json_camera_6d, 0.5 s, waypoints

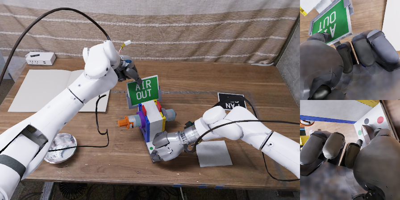R 42 194 869, -19 21 96, 94 -26 24, 36, tips -15 -145 236, -12 -185 236, 4 -138 136, 28 -137 128, 36 -151 114. L -42 -69 876, 39 75 54, -37 -41 83, 3, tips -48 161 215, -47 170 216, -24 140 124, -1 144 121, 16 150 113. Camera 824, 1 -66 -75
{"right": {"position": [0.042, 0.194, 0.869], "rotation": [-0.295, -0.944, 0.145, 0.936, -0.255, 0.241], "gripper": 0.036, "thumb": [-0.015, -0.145, 0.236], "index": [-0.012, -0.185, 0.236], "middle": [0.004, -0.138, 0.136], "ring": [0.028, -0.137, 0.128], "little": [0.036, -0.151, 0.114]}, "left": {"position": [-0.042, -0.069, 0.876], "rotation": [-0.843, 0.525, -0.120, -0.373, -0.409, 0.833], "gripper": 0.003, "thumb": [-0.048, 0.161, 0.215], "index": [-0.047, 0.170, 0.216], "middle": [-0.024, 0.140, 0.124], "ring": [-0.001, 0.144, 0.121], "little": [0.016, 0.150, 0.113]}}

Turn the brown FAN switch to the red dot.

{"right": {"position": [0.039, 0.196, 0.877], "rotation": [-0.301, -0.944, 0.138, 0.933, -0.261, 0.246], "gripper": 0.000, "thumb": [-0.011, -0.156, 0.231], "index": [-0.008, -0.172, 0.230], "middle": [0.004, -0.138, 0.136], "ring": [0.028, -0.137, 0.128], "little": [0.036, -0.151, 0.114]}, "left": {"position": [-0.042, -0.069, 0.876], "rotation": [-0.843, 0.525, -0.120, -0.373, -0.409, 0.833], "gripper": 0.000, "thumb": [-0.048, 0.161, 0.215], "index": [-0.047, 0.170, 0.216], "middle": [-0.024, 0.140, 0.124], "ring": [-0.001, 0.144, 0.121], "little": [0.016, 0.150, 0.113]}}
